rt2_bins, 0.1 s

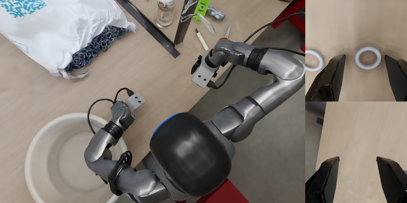R 163 -223 134, -1 33 -94, 94 32 10, 41. L 237 61 13, -1 -7 -100, -100 0 1, 45. Camera 101 42 923, 12 -10 -99, -63 -77 0

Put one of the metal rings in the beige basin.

0 128 128 128 128 128 128 125 128 128 128 128 128 128 126
